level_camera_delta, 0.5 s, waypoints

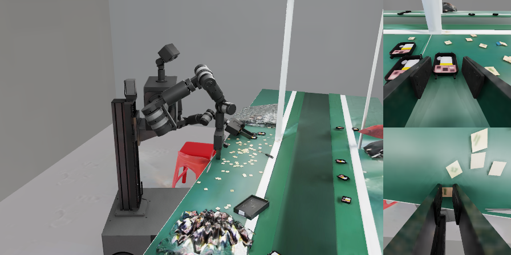R 150 812 1743, -1 100 1, -16 1 -99, 14. L 378 808 2053, 85 42 -31, -34 0 -94, 43. Base. Head -21 47. Camera 824, 0 34 94, 100 0 0

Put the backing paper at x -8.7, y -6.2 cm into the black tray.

R501483496500505499486 L494485505500499501498 B500500500 E500500
